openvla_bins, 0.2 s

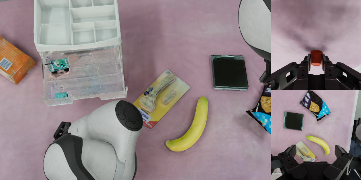R 255 -62 650, 1 45 89, 10 89 -45, 85. L -220 170 843, -64 37 68, 11 91 -39, 22. Camera 860, 0 -45 -89

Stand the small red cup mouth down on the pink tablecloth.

128 128 128 128 128 128 255 128 128 128 128 128 128 15
